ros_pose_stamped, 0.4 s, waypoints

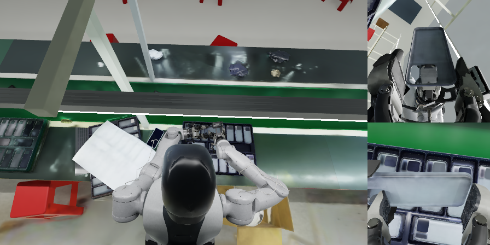R 457 -218 176, 76 11 -64, 14 -99 0, 93. L 452 -163 176, 15 -99 1, 64 10 76, 59. Camera 54 9 1323, 37 0 -93, 3 -100 1
right_pose: {position: {x: 0.4570, y: -0.2185, z: 0.1759}, orientation: {x: -0.903, y: -0.064, z: -0.424, w: 0.028}}
right_gripper: {position: 0.0931}
left_pose: {position: {x: 0.4524, y: -0.1631, z: 0.1761}, orientation: {x: 0.642, y: 0.290, z: -0.194, w: 0.683}}
left_gripper: {position: 0.0590}

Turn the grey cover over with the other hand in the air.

right_pose: {position: {x: 0.4566, y: -0.2184, z: 0.1754}, orientation: {x: -0.904, y: -0.064, z: -0.422, w: 0.029}}
right_gripper: {position: 0.1055}
left_pose: {position: {x: 0.4521, y: -0.1630, z: 0.1755}, orientation: {x: 0.642, y: 0.290, z: -0.194, w: 0.683}}
left_gripper: {position: 0.0179}
